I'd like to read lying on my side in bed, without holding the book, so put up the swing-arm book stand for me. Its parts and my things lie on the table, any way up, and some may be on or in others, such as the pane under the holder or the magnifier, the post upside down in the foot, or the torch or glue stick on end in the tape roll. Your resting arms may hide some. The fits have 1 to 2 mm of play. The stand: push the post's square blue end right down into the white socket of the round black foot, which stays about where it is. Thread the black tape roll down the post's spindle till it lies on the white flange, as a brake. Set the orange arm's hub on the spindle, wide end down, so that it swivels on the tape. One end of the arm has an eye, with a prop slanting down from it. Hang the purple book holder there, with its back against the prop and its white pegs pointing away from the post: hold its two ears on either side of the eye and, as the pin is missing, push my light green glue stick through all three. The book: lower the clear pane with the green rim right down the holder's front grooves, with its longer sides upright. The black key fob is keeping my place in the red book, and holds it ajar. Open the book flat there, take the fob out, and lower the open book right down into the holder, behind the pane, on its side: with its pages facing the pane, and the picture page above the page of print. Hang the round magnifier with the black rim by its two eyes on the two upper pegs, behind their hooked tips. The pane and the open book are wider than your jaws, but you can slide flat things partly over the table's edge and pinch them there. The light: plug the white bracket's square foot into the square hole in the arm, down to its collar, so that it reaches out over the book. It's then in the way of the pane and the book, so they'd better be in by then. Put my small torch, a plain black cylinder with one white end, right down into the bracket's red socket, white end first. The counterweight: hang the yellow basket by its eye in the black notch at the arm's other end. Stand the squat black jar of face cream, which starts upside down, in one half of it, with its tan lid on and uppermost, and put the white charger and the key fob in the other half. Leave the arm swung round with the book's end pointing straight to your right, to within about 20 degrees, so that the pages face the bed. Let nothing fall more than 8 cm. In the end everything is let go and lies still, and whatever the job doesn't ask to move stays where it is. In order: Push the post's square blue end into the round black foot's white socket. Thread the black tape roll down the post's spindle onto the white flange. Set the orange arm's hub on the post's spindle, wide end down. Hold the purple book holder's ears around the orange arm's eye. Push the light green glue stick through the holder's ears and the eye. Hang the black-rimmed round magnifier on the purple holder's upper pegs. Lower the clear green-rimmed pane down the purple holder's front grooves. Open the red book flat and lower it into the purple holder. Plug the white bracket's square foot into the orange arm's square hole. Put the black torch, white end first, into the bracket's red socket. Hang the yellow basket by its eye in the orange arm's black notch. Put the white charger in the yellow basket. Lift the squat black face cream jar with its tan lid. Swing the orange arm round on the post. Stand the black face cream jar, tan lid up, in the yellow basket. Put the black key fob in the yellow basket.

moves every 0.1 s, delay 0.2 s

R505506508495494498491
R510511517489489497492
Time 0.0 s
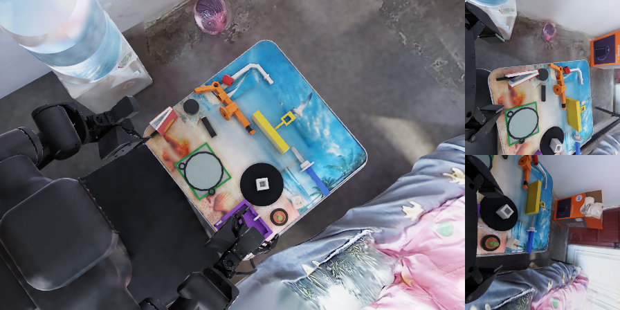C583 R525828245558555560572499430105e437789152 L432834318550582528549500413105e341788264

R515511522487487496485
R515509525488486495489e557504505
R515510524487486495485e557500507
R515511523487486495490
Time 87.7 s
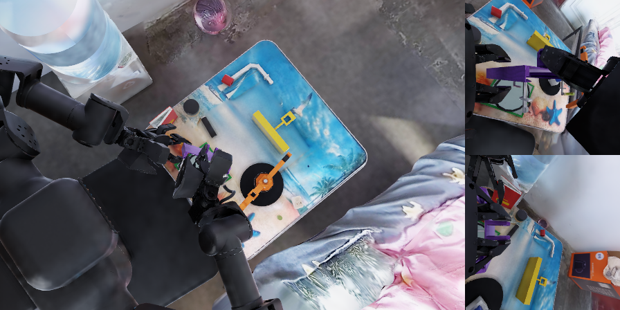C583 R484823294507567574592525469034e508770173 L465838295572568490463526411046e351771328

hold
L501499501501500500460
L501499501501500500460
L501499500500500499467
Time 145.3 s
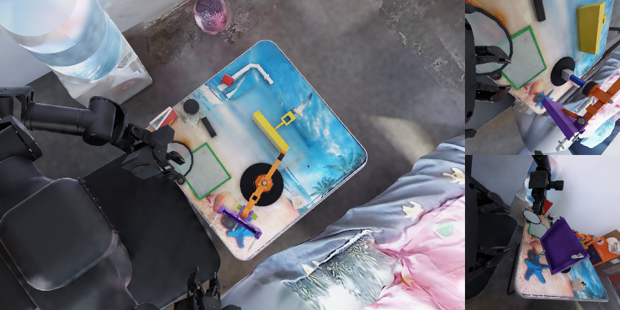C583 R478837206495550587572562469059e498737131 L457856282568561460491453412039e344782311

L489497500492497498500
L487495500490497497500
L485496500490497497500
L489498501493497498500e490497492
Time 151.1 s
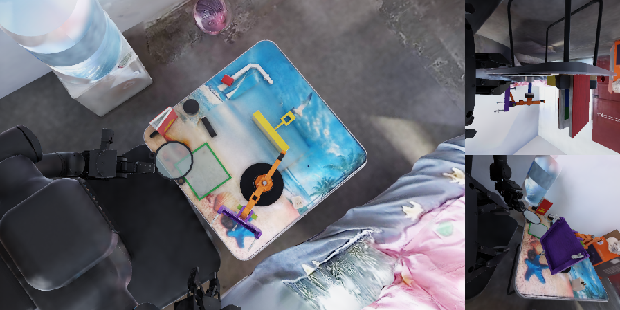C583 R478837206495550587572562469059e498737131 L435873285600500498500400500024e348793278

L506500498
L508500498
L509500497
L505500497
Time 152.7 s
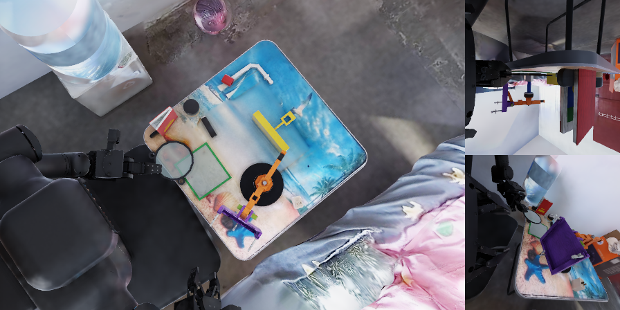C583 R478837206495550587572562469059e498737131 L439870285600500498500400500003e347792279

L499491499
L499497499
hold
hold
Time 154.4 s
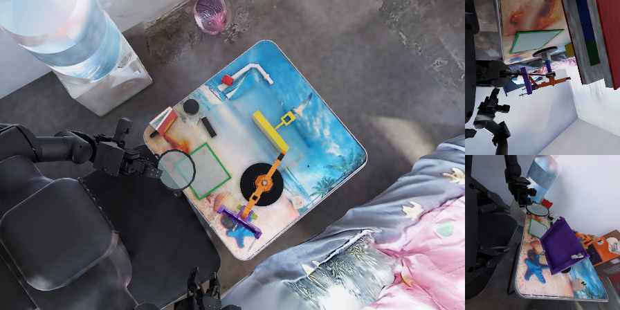C583 R478837206495550587572562469059e498737131 L443852278591487460476407473003e343789290

L505486493508508493498
L505485493508508493498
L503491495505505496498
L503491496505504496498
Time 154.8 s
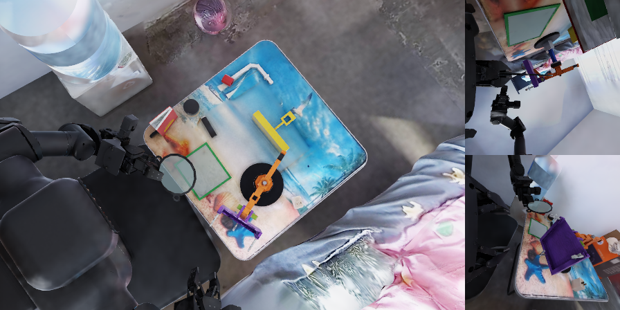C583 R478837206495550587572562469059e498737131 L444848276586485450466412467003e344789293

L503489493507506495498
L505485493508508493498
L503490496505505495498
L503490496505504495498
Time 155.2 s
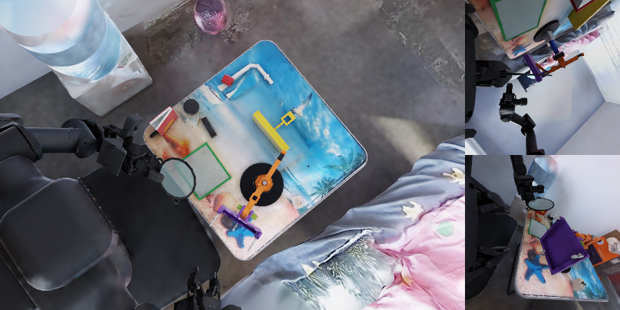C583 R478837206495550587572562469059e498737131 L446844274580485443457418462003e344788295

L503489493507506495498
L505485493508507493498
L504490496505504495498e501501500
L503491495505504495498e501501499
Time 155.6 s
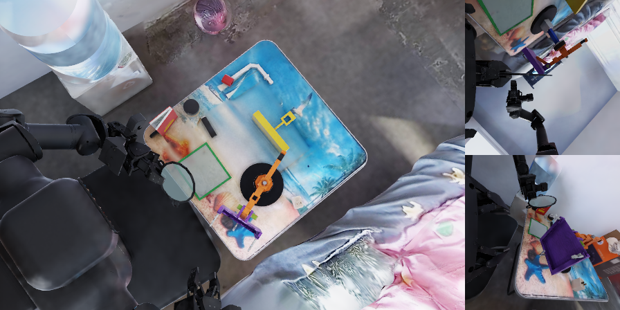C583 R478837206495550587572562469059e498737131 L447839272575485436449425458003e345788298

L503489494507505494498
L505486494508506493498
L504489496505504495498
L503489495505504495498
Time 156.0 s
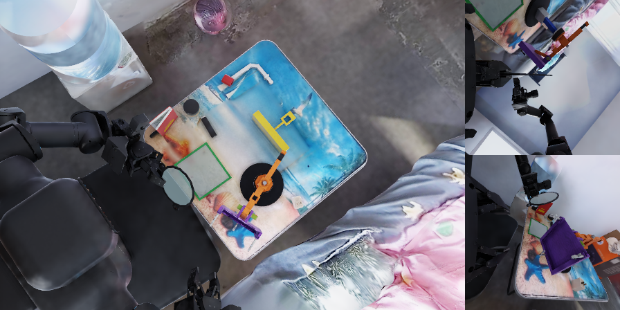C583 R478837206495550587572562469059e498737131 L448836271569485429441433455003e345788299

L503488493507506494498
L505485493508506493498
L504489495505504494498
L503490494505504494498
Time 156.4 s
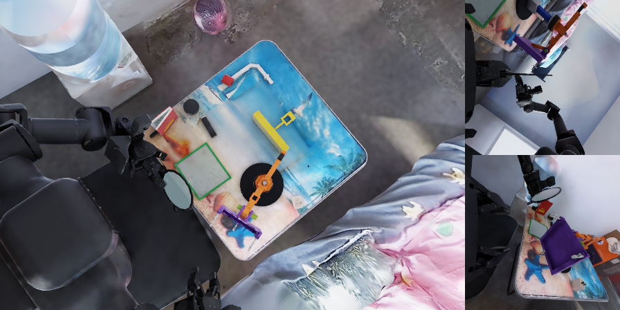C583 R478837206495550587572562469059e498737131 L450831269563487424433442454003e346788301

L504489493507505494498
L505486493508505493498
L504489495506504494498
L504490494505504494498
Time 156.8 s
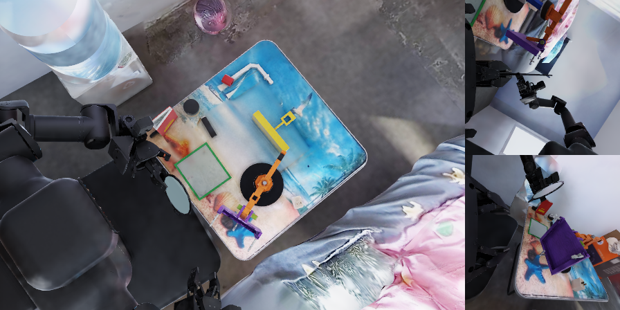C583 R478837206495550587572562469059e498737131 L452826266557489419425453453003e347787303

L504489494507505493498
L505486493507505492498
L504489495505504494498
L503489494506504495498
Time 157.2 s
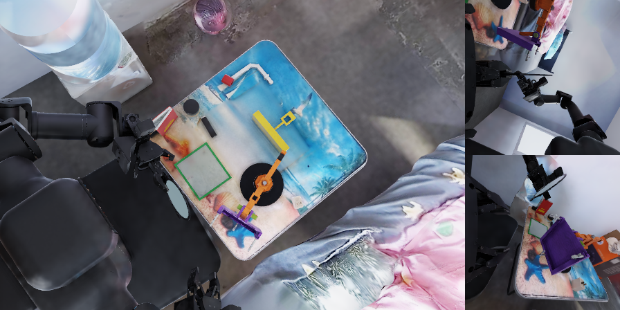C583 R478837206495550587572562469059e498737131 L453823264552491415419464454003e349787305

L504488493507504493498
L505486493507504492498
L504490494505503494498
L504489494506504494498
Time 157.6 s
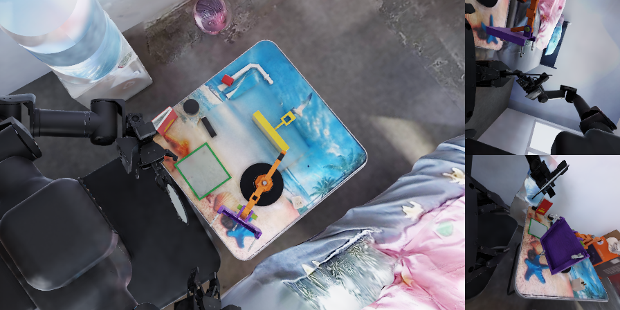C583 R478837206495550587572562469059e498737131 L455818262546495412413476456003e350787307

L505489493507504493498
L506487493507504492498e506502501
L504490495505503494498
L505489495505503494498
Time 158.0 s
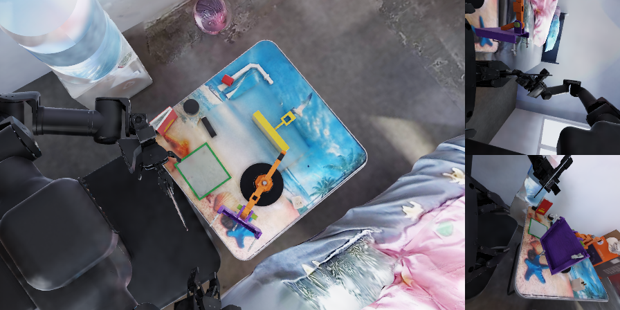C583 R478837206495550587572562469059e498737131 L456814260541499409410488459003e352787308

L506489494507504492498
L506486492508505491498
L504490494505504494498
L504490494505503494498
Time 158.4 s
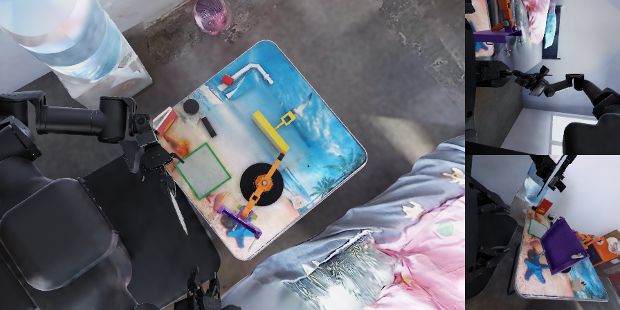C583 R478837206495550587572562469059e498737131 L458811258538504407407500462003e354788309

L505490493507504492498
L507486492507504490498
L504491494505503494498
L504492493505503494498
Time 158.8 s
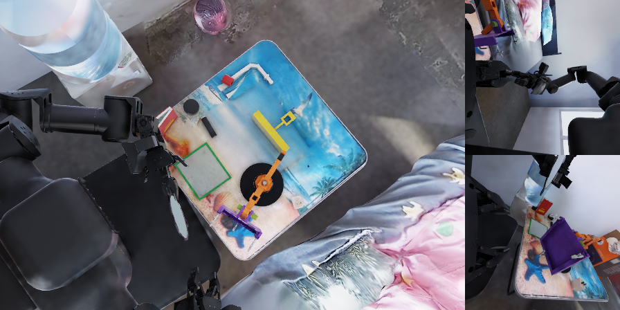C583 R478837206495550587572562469059e498737131 L461807256534509406406513467003e357788310

L505491493507504492498
L507487492508505490498
L507488491508505490498
L507488491508505490498
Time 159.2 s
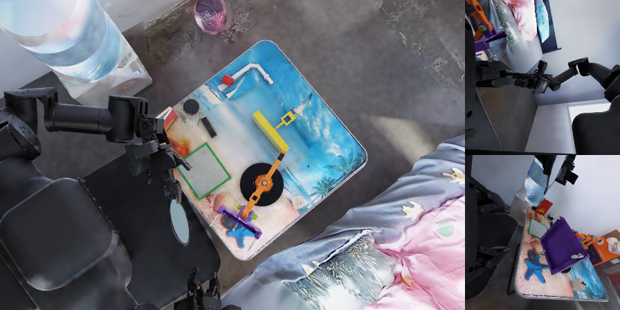C583 R478837206495550587572562469059e498737131 L463804254530515406407525474003e361789311

L506490492507504491498
L507490492508504490498
L507490490509505489498
L506490492507505490498
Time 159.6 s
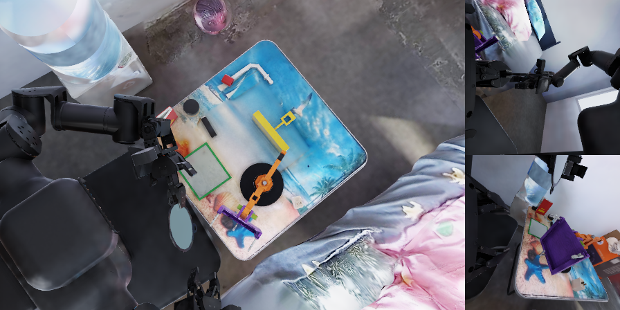C583 R478837206495550587572562469059e498737131 L465800251528522406410540483003e366790312

L506492492508505490498
L507493491510505489498
L505493492507504491498
L506494492507504490498
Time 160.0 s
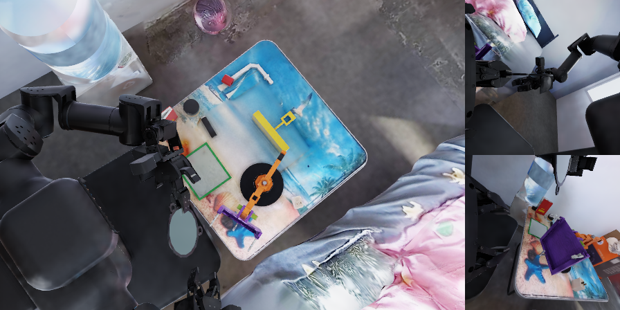C583 R478837206495550587572562469059e498737131 L468797248525530408416554495003e371790313

L508495491510505488498
L509494490512506486498
L509495490512507486498
L508496490512507486498
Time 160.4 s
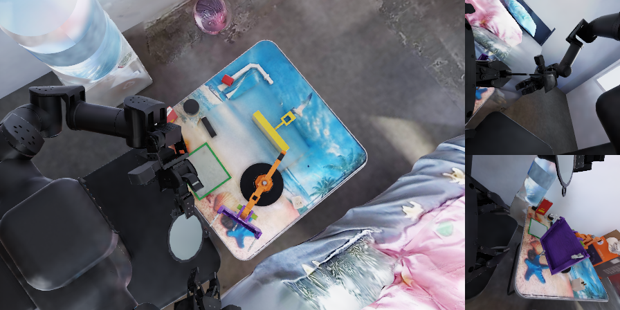C583 R478837206495550587572562469059e498737131 L472795244525539411428569510003e378790314

L509498491512506486498
L508500492511506486498
L508501491511506486498
L508503492512506486498
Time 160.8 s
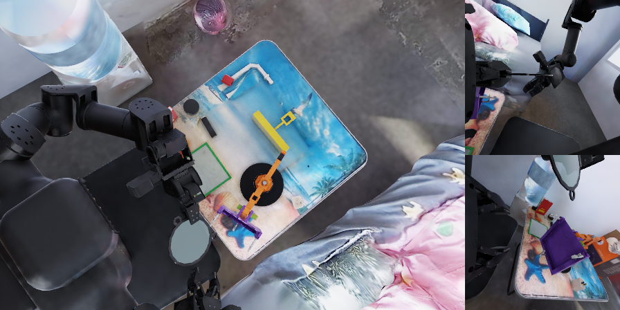C583 R478837206495550587572562469059e498737131 L475795241526549417445578529003e385790314

L508503492511507486498
L508504493511507487498
L508505493512506487498
L507506492512506487498
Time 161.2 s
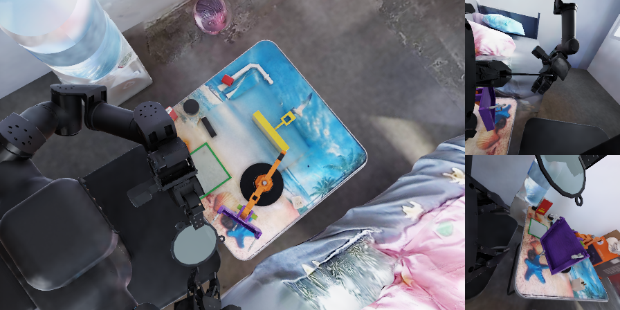C583 R478837206495550587572562469059e498737131 L479797239530557424464581547003e391789314

L507506492512507486498
L507507493511507486498
L507508494511507487498
L506510493512507487498
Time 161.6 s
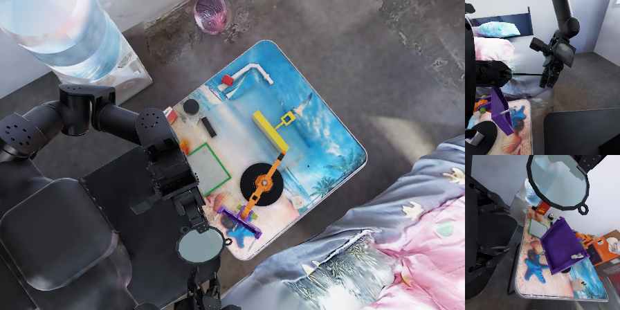C583 R478837206495550587572562469059e498737131 L482799236535563430483577561003e396788314

L506510493512507487498
L505510493512508487498
L505510493512508487498
L505511494512507487498e508494505
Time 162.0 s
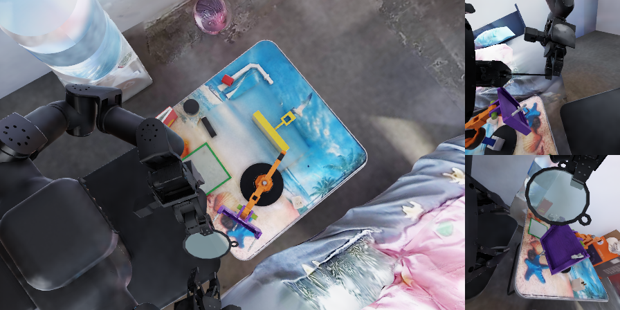C583 R478837206495550587572562469059e498737131 L485804234541567438503567575003e400787314

L504511494511507488498e507494506
L501507496507505493498
L501508496507505493498
L504510495510506489498
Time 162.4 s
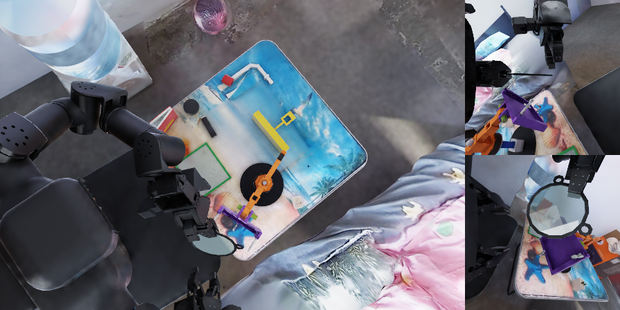C583 R478837206495550587572562469059e498737131 L486808233546569444519553582003e403785315

L502507495507505493498
L501507494506505493498
L504509496509505491498
L500509495508505493498e505495505
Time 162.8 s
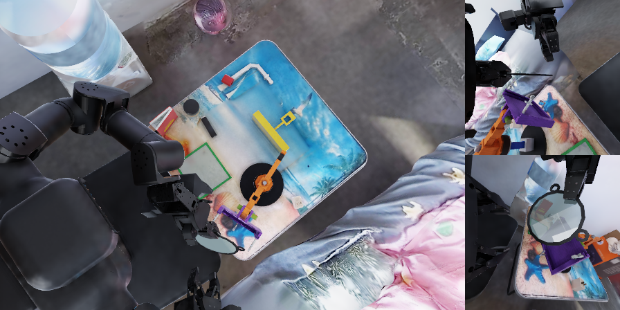C583 R478837206495550587572562469059e498737131 L489812232552569450532538587003e404785315

L501507495506505493498e505494506
L502509498507505493498
L501509497507505493498
L500507497506504494498
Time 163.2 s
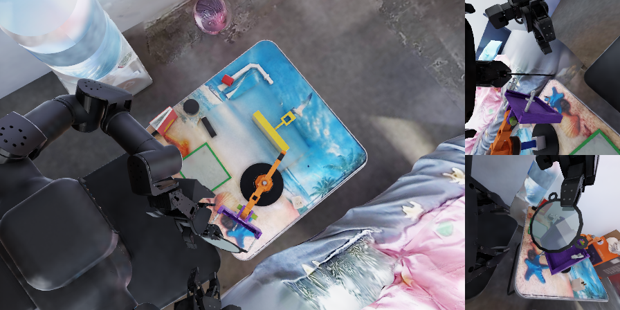C583 R478837206495550587572562469059e498737131 L490816231556569453540527588003e405784316

L500506497505503495498
L501506497504503496498
L501506497504503496498
L501505498504503496498
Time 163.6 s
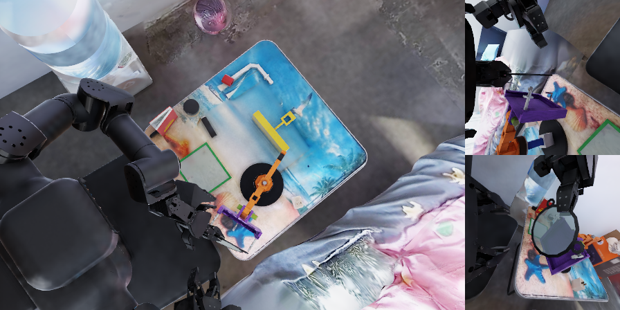C583 R478837206495550587572562469059e498737131 L491819230559568456546516587003e406783316

L500505498504502496498
L500504498503502497498
L499503497502502498498e504496503
L501503498503502497498
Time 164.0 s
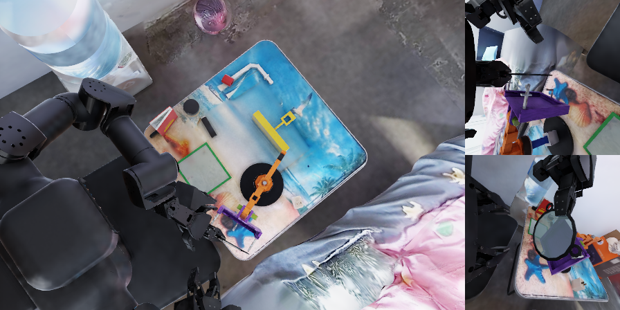C583 R478837206495550587572562469059e498737131 L491820230561567458549510587003e406783316

L501505500504502497498
L501505499503502497498
L501504498503502497498
L500505499503502497498
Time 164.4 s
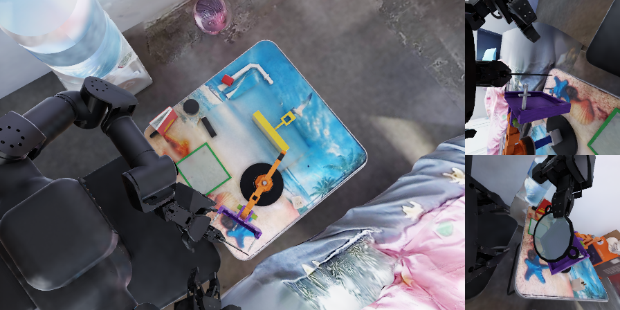C583 R478837206495550587572562469059e498737131 L491822229563566459551505586003e407782317

L501505498503502497498
L501505499504502497498
L501505499503502497498
L500503498
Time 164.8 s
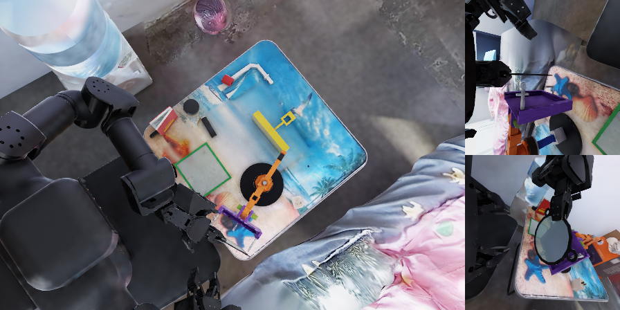C583 R478837206495550587572562469059e498737131 L492823229565565461553498585003e408782317

L499502499
hold
hold
L501500503
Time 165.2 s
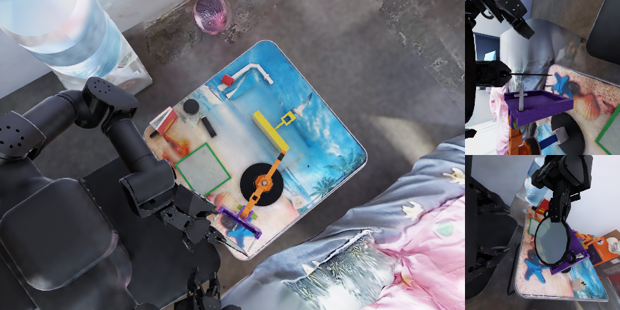C583 R478837206495550587572562469059e498737131 L492824229565564460554497584003e408781317

L503500505501501501498
L503500505
L504499504
L503499503
L504499505
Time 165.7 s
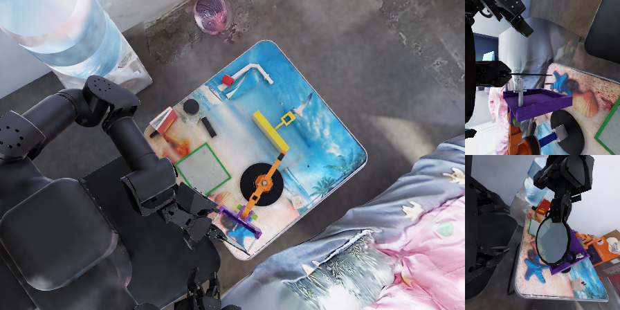C583 R478837206495550587572562469059e498737131 L493824230564565460555497583003e409780318

L503499505
L503499504
L504499504
L504499505
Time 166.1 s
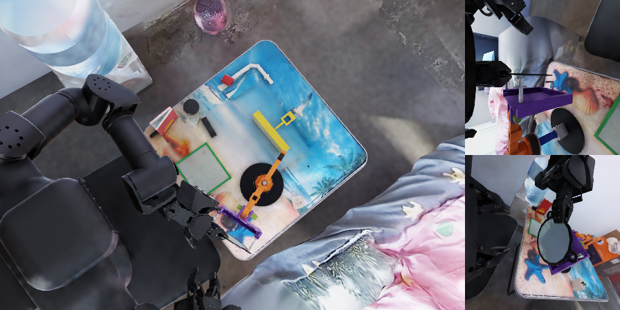C583 R478837206495550587572562469059e498737131 L493824231564565460555496583003e409780319

L503500505
L503500504
L504499504
L504499505
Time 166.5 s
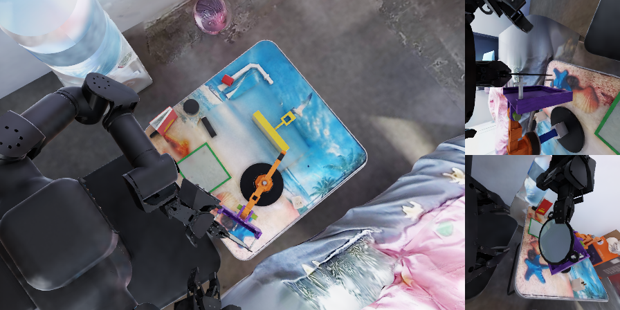C583 R478837206495550587572562469059e498737131 L494824233564565460555497583003e409779319

L504499505
L502499503
L502499501
hold
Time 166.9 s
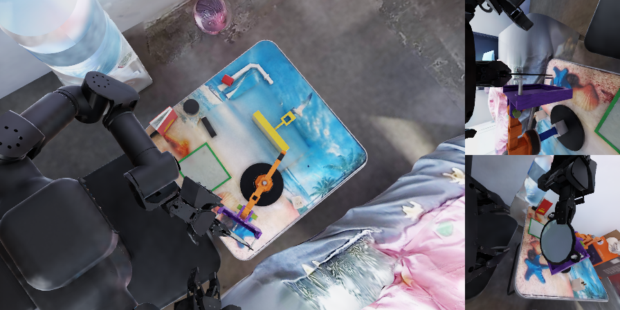C583 R478837206495550587572562469059e498737131 L495824234564565460555497583003e409779320

hold
L501500501
L501501501
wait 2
L500501500500500500520
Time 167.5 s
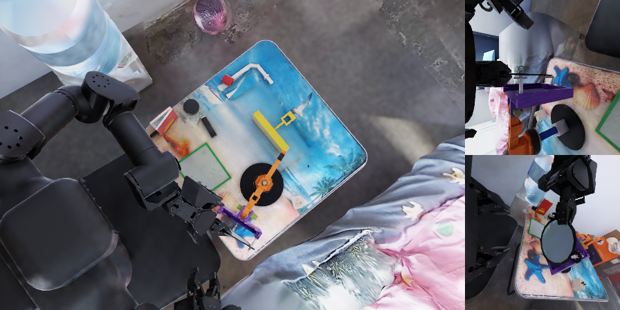C583 R478837206495550587572562469059e498737131 L496824234565565460555496584003e409779320

L500501500500500500520
L499502500500501500516
L499502500500501500505
hold
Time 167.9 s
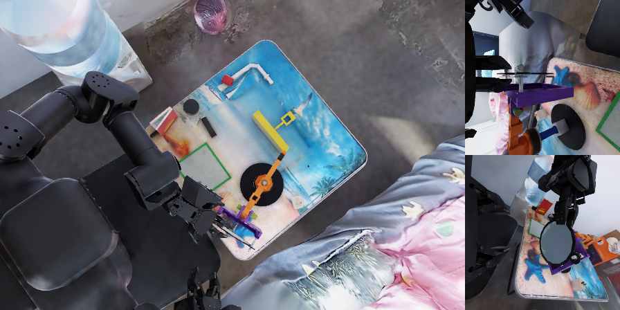C583 R478837206495550587572562469059e498737131 L496824234565565460555496583021e409779320

hold
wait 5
L496496503
L492492505
L491488505
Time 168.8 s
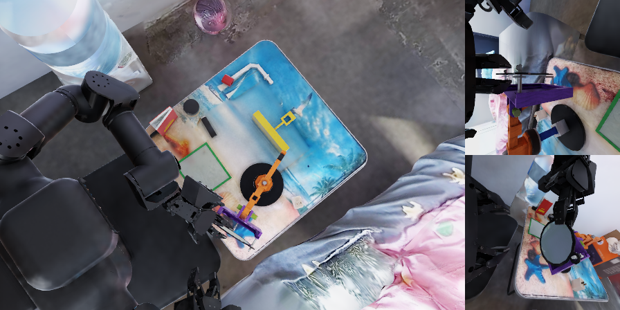C583 R478837206495550587572562469059e498737131 L494824235564565460555496583022e408778321

L494490503
L495493506499499501500
L493495509
L493495512500499501500
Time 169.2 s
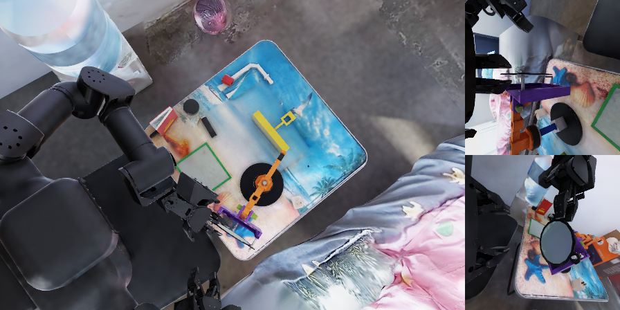C583 R478837206495550587572562469059e498737131 L492822237564566460555497583022e406777323

L491495510500500502500
L493494510
L496498511500499502513
L498503511500499503513
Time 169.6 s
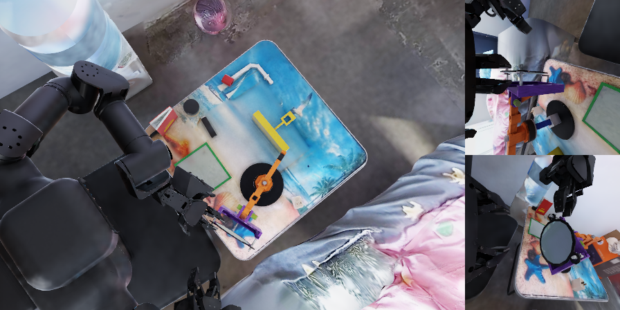C583 R478837206495550587572562469059e498737131 L488820242563567460555498584022e403776326

L499505512500499503509
L499507514500498504500
L499507513500498504500
L499507513500499503500
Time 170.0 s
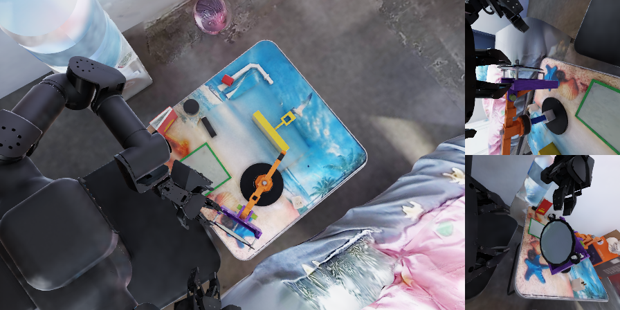C583 R478837206495550587572562469059e498737131 L487823246560570461553501585034e401775329

L499507513500499503500
L500506512500498503500
L501507511500498503512
L502509511500499503512
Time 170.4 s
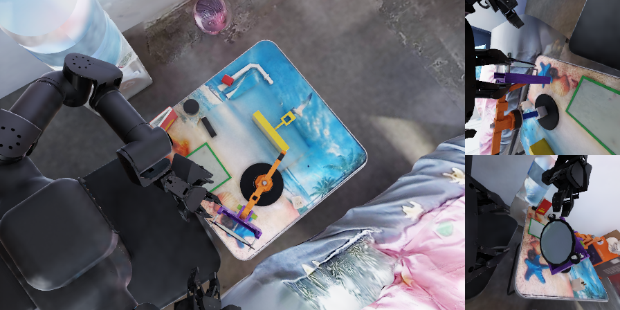C583 R478837206495550587572562469059e498737131 L487826252557573462552504586036e400774330

L502510511500499503508
L502510511501498503500
L502511511501498503500
L503510510500498503500
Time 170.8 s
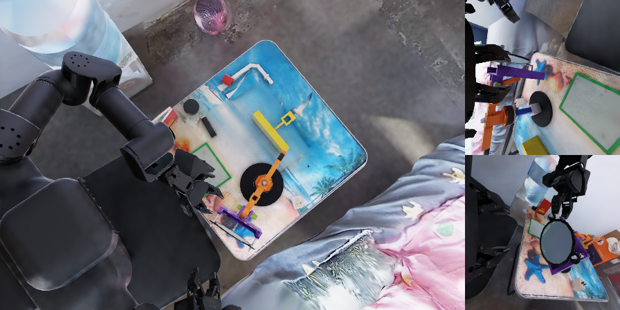C583 R478837206495550587572562469059e498737131 L487830256554576464550506587046e400773331

L503510510500498503500
L502509509500499503500
L503509507501499502512
L504511507501498502512
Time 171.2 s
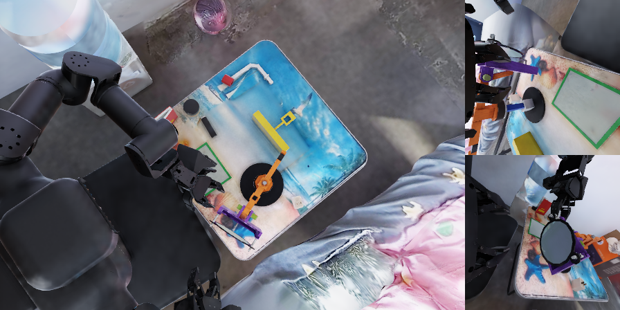C583 R478837206495550587572562469059e498737131 L488834260552578465548508587046e400773331

L504512506501498502509
L504513506501498502500
L503513505501498502500
L503513505501498503500
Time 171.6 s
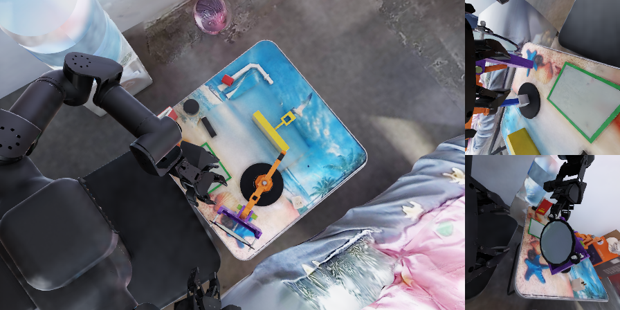C583 R478837206495550587572562469059e498737131 L490839263551580468545507589058e401773330

L503513505500498503500
L503512504
L503512505501498501500
L503513503502498502500
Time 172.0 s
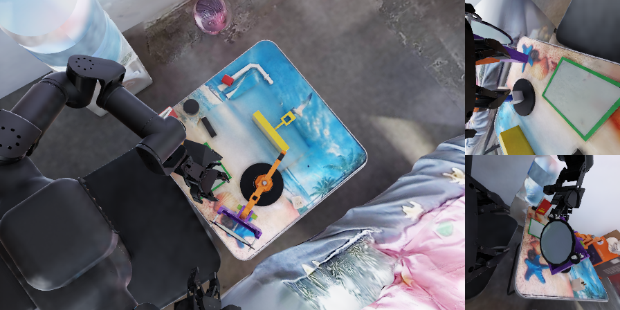C583 R478837206495550587572562469059e498737131 L491843266549582470543507590058e403774329

L503514503501498502500
L503514505501497501500
L502514505501497501500
L503514503501498502500
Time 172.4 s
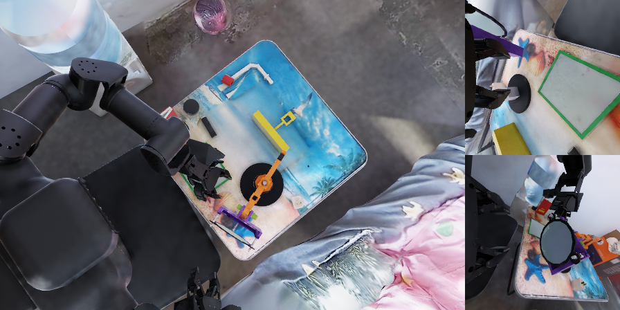C583 R478837206495550587572562469059e498737131 L493848269549583474539506592058e404775327

L504513504502498502500
L503512504
L502512504501498501500
L500511503501497501500
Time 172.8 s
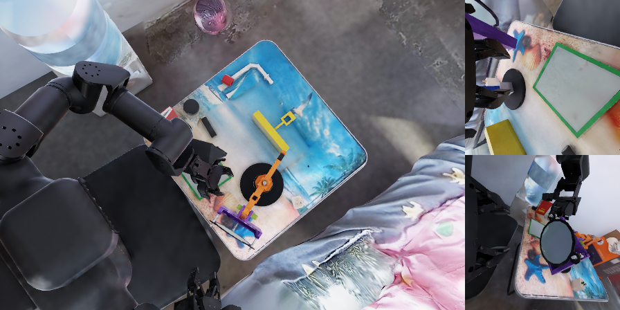C583 R478837206495550587572562469059e498737131 L495854271548585477536504593058e405776325

L501509502
L501508502501498500500
L501508502
L500508500501498501500
